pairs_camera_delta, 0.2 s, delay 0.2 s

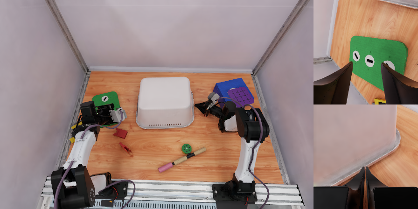R 242 5 1088, -80 -46 39, 60 -69 41, 0. L -241 31 950, 43 -34 84, 29 93 23, 48. Camera 970, -1 -51 -86

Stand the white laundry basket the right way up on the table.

L: position x=+36 y=-20 z=+10 rotation rx=-11.1 ry=+14.8 rz=-4.5 grip=-25
